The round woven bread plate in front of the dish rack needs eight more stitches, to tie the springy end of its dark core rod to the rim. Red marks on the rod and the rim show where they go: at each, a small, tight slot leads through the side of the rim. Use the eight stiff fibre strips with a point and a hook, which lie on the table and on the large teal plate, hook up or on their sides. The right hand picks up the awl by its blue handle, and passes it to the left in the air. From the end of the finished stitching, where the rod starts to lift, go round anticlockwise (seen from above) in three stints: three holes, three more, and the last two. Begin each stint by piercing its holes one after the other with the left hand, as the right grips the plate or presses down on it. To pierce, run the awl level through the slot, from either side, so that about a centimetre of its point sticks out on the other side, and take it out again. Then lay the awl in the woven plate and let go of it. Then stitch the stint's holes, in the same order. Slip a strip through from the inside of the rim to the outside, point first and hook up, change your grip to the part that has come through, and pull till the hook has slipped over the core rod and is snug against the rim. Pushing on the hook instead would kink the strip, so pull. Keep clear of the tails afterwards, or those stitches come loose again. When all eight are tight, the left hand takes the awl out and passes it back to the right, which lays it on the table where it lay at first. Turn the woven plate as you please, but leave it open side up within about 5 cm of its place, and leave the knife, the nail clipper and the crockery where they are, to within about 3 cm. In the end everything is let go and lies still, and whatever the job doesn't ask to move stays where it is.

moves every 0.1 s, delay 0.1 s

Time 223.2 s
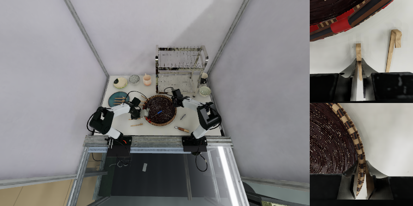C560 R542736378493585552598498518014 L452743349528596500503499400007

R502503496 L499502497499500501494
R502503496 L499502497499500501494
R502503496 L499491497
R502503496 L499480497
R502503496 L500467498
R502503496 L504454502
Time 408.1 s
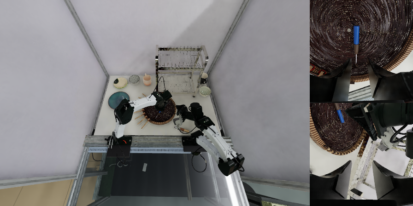C560 R535698348431552550467415542044 L506726360516595528585501448032

R501502500 L493534501500505500500
L497526504500504498500
L500521506501503497500
L500520506501502497500
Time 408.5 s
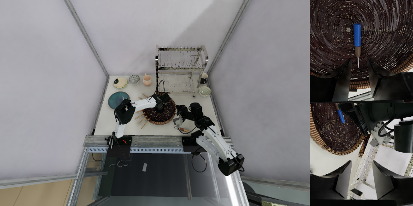C560 R535698348431552550467416542044 L504733359516595526583501445032

L499519504
L498519502
L499518503
L498518502
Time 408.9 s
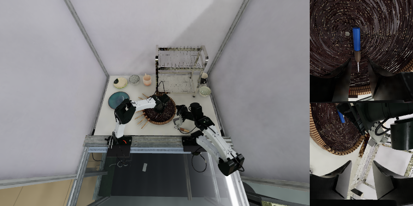C560 R535698348431552550467416542044 L505736359519594527582500443032

L497520501
L496520501
L496520501
L496517501
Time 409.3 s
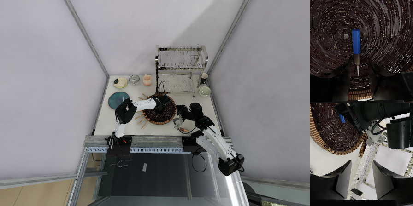C560 R535698348431552550467416542044 L505739360519594527582500443032

L496514501
L496511500
L496511501
L495511500
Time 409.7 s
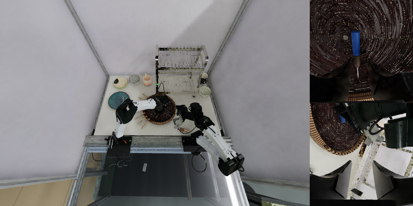C560 R535699348431552550467416542044 L505740360519594527582500443032

L495510500
L497506500
hold
hold
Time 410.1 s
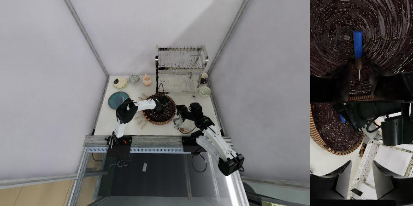C560 R535699348431552550467416542044 L504742360518595526583500444032

hold
hold
L500501500500500501468
L500501500500500501468
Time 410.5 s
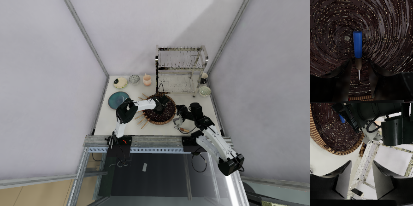C560 R535699348431552550467416542044 L504742360519595527582499443022

L499501500500500501479
L499501499500499501488
L499501499500499501488
L499501499500499501488
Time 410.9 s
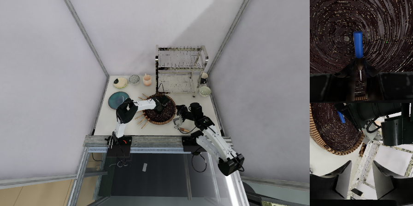C560 R535699348431552550467416542044 L504742360519595527582499443013

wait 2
L499487499
L499474500
L499465499497501498490
L501458500496503494490
L503457498493505488490
L502454497490507484490
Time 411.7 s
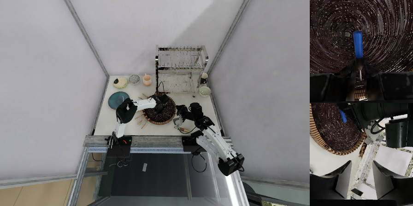C560 R535699348431552550467416542044 L503739359517596521582498443013

L505450496489509479490
L508447496489511476490
L511448494489512475490
L512449492488513474490
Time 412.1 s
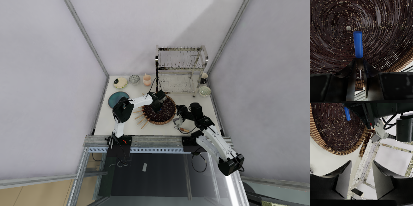C560 R535699348431552550467416542044 L501733359530595507578479441013

L512449491488514474490
L511448490487514474490
R489503501 L511446490488514473490
R478506503 L510446489487514473490
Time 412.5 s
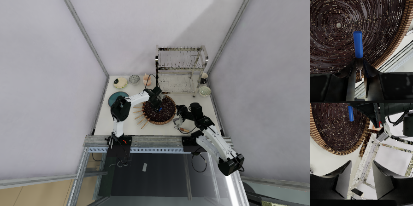C560 R535699348431552550467416542044 L501728358543590492570461441013

R469508505 L509447487487514473490
R467509509501503500500 L508449486486514473490
R472506514503507501500 L508458488490511478490
R476500516504508502500 L507468489493508484490
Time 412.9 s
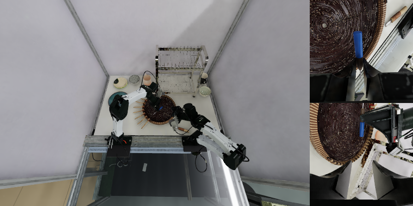C560 R525703347429556543462419544044 L502719357557579477557442442013

R480497515505508504500 L507476491496506488490
R488493513505507504500 L506480493497504491490
R490492511506506504500 L506481495498504492490
R490492510505505504500 L506482496499503492490
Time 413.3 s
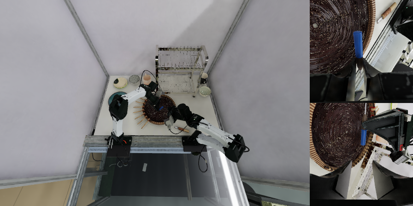C560 R519705350432557546463419545044 L503716355561574471551436442013

R489494508505504504500 L505483497499502493490
R489496507504503503500 L504488498500501495490
R489495507504503503500 L502490499500501496490
R489494506504503504500 L501492501
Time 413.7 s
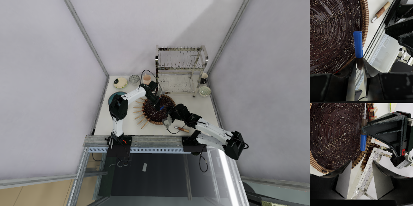C560 R516706350432557546463419545044 L504713354564570469547432443013

R489493506504503504500 L500493501
R492491506504503504500 L499496501
R495490506504503504500 L499497500
R497490505504503504500 L499497500
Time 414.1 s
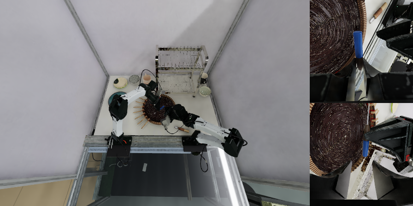C560 R514708351432558545462420546044 L504713355565569468545432443013

R497488505505502504500 L499497500
R497488504505502504500 L499497500
R497489504504502504500
R498490503504502503500
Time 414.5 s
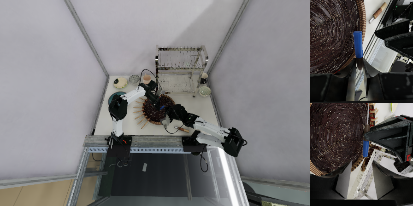C560 R514707351432557547463419545044 L504712355565569469545432442013

R499493503503502503500
R500496501 L500502500
L500502500
R501503499 L500502500
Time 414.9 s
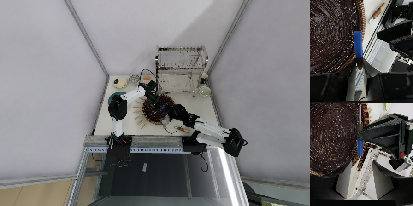C560 R513704352431553550467416543044 L504711355565569469545432442013

R501505499 L500502500
R501504499 L500502500
R500502499 L500502500
L500502500
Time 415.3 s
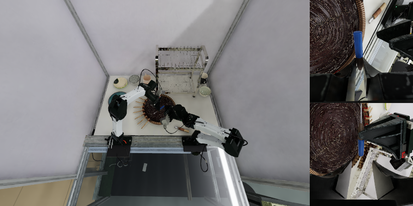C560 R514705352431553550467416543044 L504711355565569469545432442013

L500502500
hold
hold
L500502500
hold
L500502500
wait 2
L500502500
hold
R494506505
R489510508
R487510510
R486509511
R488502510502500502500
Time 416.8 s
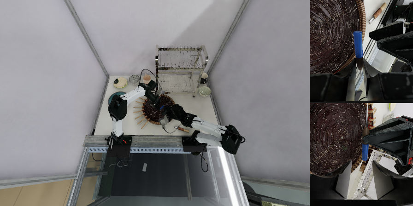C560 R511710353433557548464419545044 L504711355565569469545432442013

R490495509503500504500
R491495509503500504500
R491495509503500504500
R493495509503500503500
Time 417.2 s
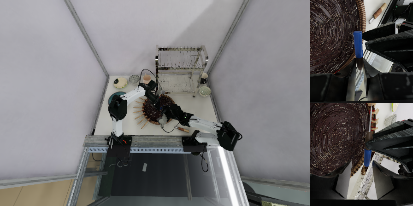C560 R509712355433557548464419545044 L504711355565569469545432442013

R493496509502500503500
R493495510503500503500
R493495510503500503500
R494493509503500503500
